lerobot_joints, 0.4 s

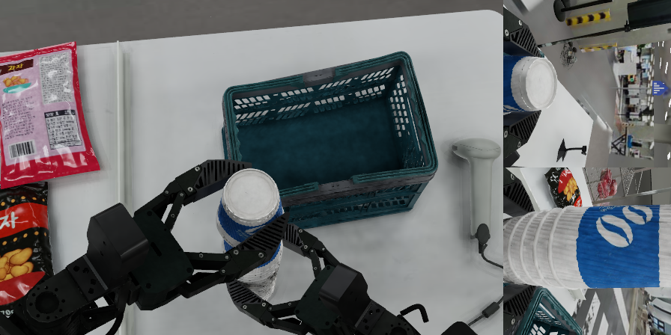R joints 9 -28 24 -116 -10 12 15, 373 -5 174, 62 71 -34, 75 -66 0, 77. L joints -12 31 -11 -153 36 61 -18, 375 -31 422, 49 -83 -26, -86 -51 -1, 62. Camera 132 6 1170, 34 -3 -94, -9 -100 0
{"right_j1.pos": 8.7, "right_j2.pos": -28.4, "right_j3.pos": 24.4, "right_j4.pos": -116.1, "right_j5.pos": -9.9, "right_j6.pos": 12.1, "right_j7.pos": 15.4, "right_grip.pos": 79, "left_j1.pos": -11.9, "left_j2.pos": 30.5, "left_j3.pos": -10.8, "left_j4.pos": -153.2, "left_j5.pos": 36.3, "left_j6.pos": 60.5, "left_j7.pos": -17.9, "left_grip.pos": 63}

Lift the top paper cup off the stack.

{"right_j1.pos": 8.8, "right_j2.pos": -28.5, "right_j3.pos": 24.3, "right_j4.pos": -116.2, "right_j5.pos": -10.0, "right_j6.pos": 12.1, "right_j7.pos": 15.4, "right_grip.pos": 93, "left_j1.pos": -14.9, "left_j2.pos": 27.9, "left_j3.pos": -10.8, "left_j4.pos": -149.9, "left_j5.pos": 37.9, "left_j6.pos": 62.1, "left_j7.pos": -18.1, "left_grip.pos": 62}
